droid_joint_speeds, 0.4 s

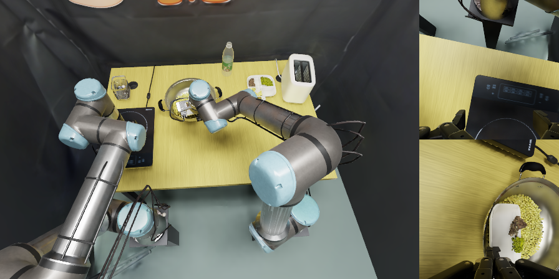R joints 117 -76 109 -143 -95 -256, 493 78 161, 34 8 -94, 91 21 35, 3. L joints 75 -121 122 -91 -90 -27, 300 361 270, 0 0 -100, -20 98 0, 87. Camera -149 46 1096, 46 -2 -89, -6 -100 0

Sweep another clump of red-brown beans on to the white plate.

[-0.06, 0.20, -0.51, 0.70, 0.10, -0.04, 1.00, 0.00, 0.00, 0.00, 0.00, 0.00, 0.00, 0.01]
